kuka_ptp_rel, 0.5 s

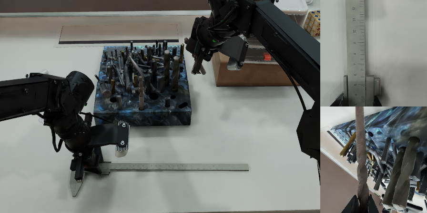R joints 20 125 124 -50 -8 128, 531 -93 177, 52 33 -79, -84 37 -39, 11. L joints -21 112 75 -46 16 71, 327 126 14, -3 -30 -95, -100 5 1, 29. Camera -124 13 718, 66 -4 -75, -5 -100 1

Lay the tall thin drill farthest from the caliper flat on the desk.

R: PTP_REL {A1 1.92, A2 -6.48, A3 -13.03, A4 1.41, A5 3.46, A6 -19.21}
R: GRIP(0.0)
L: GRIP(18.4)
